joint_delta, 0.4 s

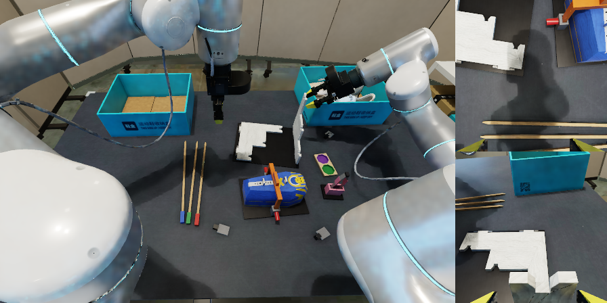R joints -64 83 3 82 -69 5 7, 816 -310 188, 11 76 -64, 99 -15 -1, 61. L joints 100 56 -17 113 79 -9 -59, 646 53 279, 0 -1 -100, -100 2 0, 63. Camera 141 35 736, 61 -2 -79, -3 -100 0

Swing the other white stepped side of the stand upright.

R406603544592487453499501 L502354595375544594519499
